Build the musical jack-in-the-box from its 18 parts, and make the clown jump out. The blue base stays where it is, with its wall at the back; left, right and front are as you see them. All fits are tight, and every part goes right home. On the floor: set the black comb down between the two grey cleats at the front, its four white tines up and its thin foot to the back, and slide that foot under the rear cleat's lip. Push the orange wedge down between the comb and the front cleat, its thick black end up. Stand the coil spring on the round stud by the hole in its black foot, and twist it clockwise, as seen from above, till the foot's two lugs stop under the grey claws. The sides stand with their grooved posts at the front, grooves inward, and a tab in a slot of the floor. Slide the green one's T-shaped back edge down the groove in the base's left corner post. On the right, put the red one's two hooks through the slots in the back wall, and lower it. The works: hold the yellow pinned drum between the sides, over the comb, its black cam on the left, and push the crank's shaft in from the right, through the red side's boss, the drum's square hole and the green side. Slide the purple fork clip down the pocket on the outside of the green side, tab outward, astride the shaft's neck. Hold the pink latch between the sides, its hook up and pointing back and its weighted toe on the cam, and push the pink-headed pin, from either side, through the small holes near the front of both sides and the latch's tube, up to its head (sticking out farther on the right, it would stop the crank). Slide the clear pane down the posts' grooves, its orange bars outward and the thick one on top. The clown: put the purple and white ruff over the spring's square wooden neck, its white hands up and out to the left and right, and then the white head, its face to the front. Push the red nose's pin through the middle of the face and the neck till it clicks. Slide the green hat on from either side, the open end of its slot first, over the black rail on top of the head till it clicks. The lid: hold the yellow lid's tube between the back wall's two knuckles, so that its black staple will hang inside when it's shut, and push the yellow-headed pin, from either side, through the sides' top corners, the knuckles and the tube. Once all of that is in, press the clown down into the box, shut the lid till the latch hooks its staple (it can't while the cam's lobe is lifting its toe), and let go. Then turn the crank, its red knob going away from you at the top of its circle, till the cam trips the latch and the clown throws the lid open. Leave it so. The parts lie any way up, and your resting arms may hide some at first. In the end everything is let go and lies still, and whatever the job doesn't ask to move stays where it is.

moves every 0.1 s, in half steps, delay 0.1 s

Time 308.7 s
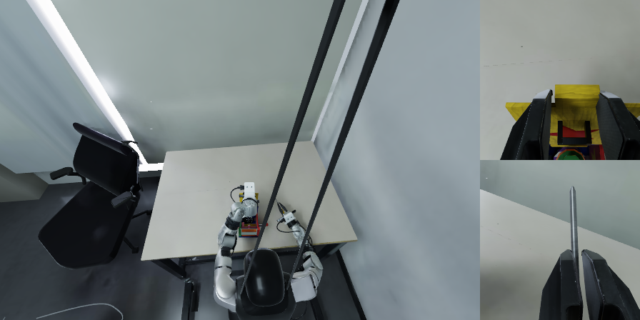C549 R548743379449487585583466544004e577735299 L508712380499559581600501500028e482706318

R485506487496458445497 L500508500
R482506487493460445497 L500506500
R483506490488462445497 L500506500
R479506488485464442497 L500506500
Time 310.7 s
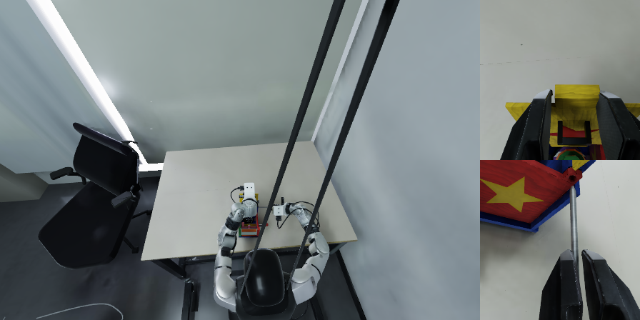C549 R535743374426555539500442582004e581716311 L508713380499559581600501501028e482707318

hold
R496500499500502500505 L499500502501502498500
R494502501
R493502500 L499500504
R494504501 L498498503
R490504500 L498500503
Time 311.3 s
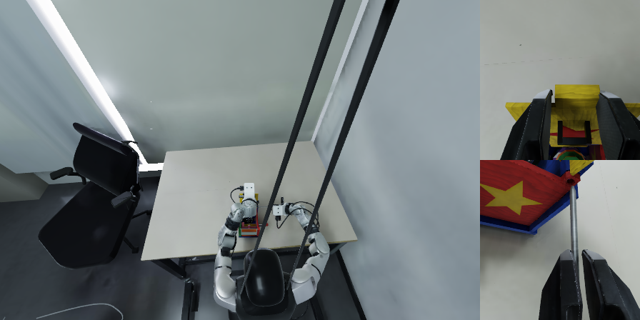C549 R535743373426554539501442582004e581716311 L508714380500559581600501500028e482708318

R492504501 L496498502
R490504500 L496498502
R490502500
R490502500
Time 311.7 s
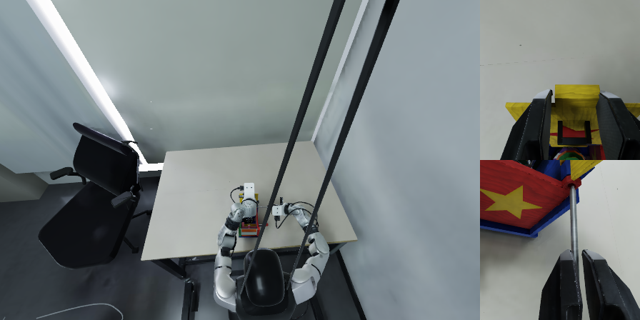C549 R534743373426554539502443582004e581716311 L508714381500559581600501500028e482708318

R487502501
R490502500
R494502501
hold
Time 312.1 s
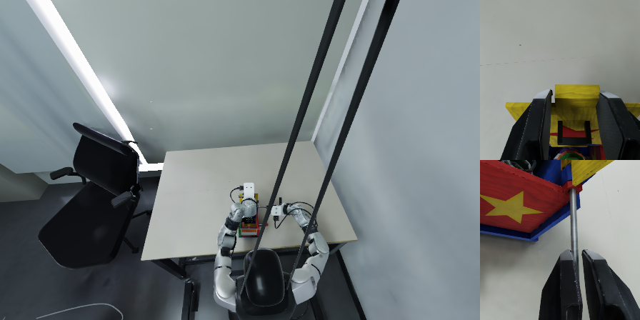C549 R532743373426554539502443582004e580716312 L508714381500559581600500500028e481707318

hold
hold
hold
hold
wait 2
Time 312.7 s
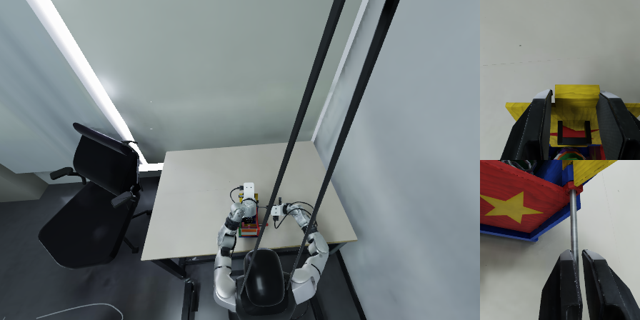C549 R532743373426555539501443582004e580716312 L508714381500559581600500500028e481707318

hold
R497500500500500497500
R494500501 L500500503
R492500501500500497500
R491502499501498498500 L500500503
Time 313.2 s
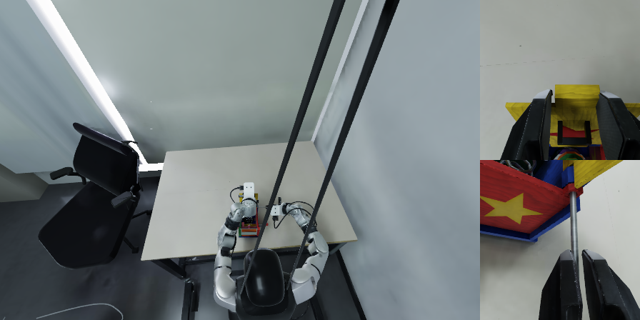C549 R531743374427555539500442582004e580716312 L508713381500559581600500500028e482707318

R490502500
R488500499
R488500499
R488502499
